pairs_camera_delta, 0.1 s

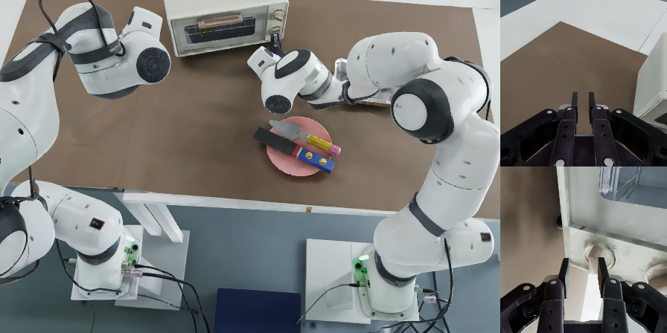R 82 -403 1302, 3 -70 71, -8 -71 -70, 31. L -336 -344 1061, -43 -43 79, 86 -47 21, 15. Camera 1111, 2 -38 -92

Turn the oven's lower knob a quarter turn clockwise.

R: position x=+16 y=+21 z=-54 rotation rx=+0.8 ry=+1.0 rz=-0.2 | L: grip=+1
